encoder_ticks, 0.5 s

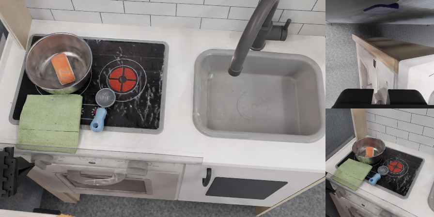R joints 45 100 31 -1 16 -48, 238 127 28, 42 3 -91, 91 -1 42, 0. Camera 84 -128 675, 40 3 -91, 7 -100 0
2556,3190,2402,2032,2225,1503,0

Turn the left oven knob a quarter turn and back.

2513,3154,2362,2052,2210,1461,0
